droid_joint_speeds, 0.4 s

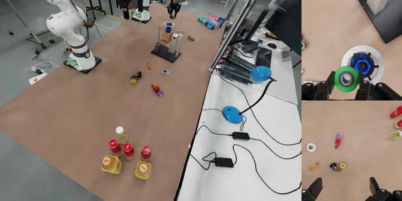R joints -2 -9 -3 -93 0 90 2, 517 -570 532, 7 -2 -100, -11 -99 1, 90. L joints -37 -5 5 -136 3 139 7, 450 270 229, 11 -5 -99, -63 -78 -3, 46. Camera 834 -1081 767, -20 53 -83, 89 44 6

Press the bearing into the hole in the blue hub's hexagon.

[0.00, 0.00, 0.00, 0.00, 0.00, 0.00, 0.00, 0.01, -0.02, 0.04, -0.07, -0.11, 0.06, 0.30, -0.17, 0.93]
